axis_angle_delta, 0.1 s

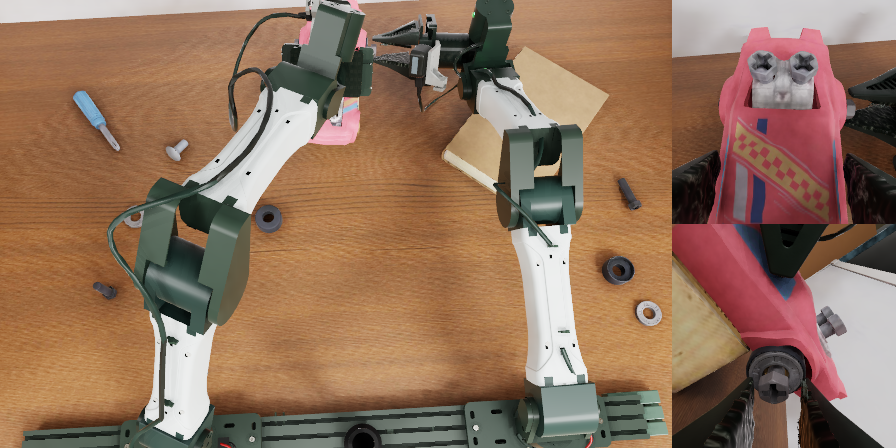R 599 -63 101, 10 99 -2, 56 -4 83, 33. L 546 20 146, 71 -8 -70, -12 -99 0, 85. Camera 16 28 886, 33 -1 -94, -5 -100 -1

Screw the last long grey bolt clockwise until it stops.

right position: 0.0 0.4 0.0; rotation: -0.12 -0.99 -0.05 1.6; gripper: 3.4
left position: 0.0 -0.1 -0.6; rotation: 0.13 0.54 -0.83 1.0; gripper: 7.4
